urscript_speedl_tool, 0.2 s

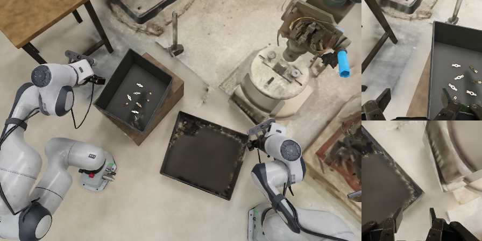R 367 1097 246, 1 94 33, 89 -16 42, 50. L -396 959 512, 13 88 46, 94 3 -33, 88. Camera 1343, 0 95 30, 100 0 0

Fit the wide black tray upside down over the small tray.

speedl(in_tool([0.046, -0.043, 0.104, 0.07, -0.09, -0.51]), a=5) # right
rq_move(110) # right
speedl(in_tool([0.000, 0.000, 0.000, 0.00, 0.00, 0.00]), a=5) # left
rq_move(0) # left
